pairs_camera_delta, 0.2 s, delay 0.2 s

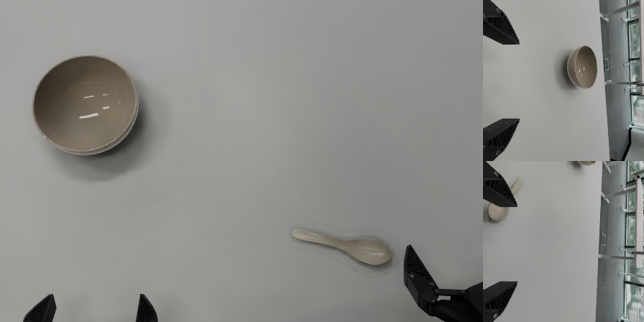R 263 85 765, -23 -58 78, 96 -28 8, 108. L -177 162 754, 0 -60 80, 100 0 0, 108. Camera 863, 0 -30 -95

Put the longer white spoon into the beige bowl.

L: position x=+26 y=-7 z=+3 rotation rx=-1.4 ry=+0.8 rz=+9.4
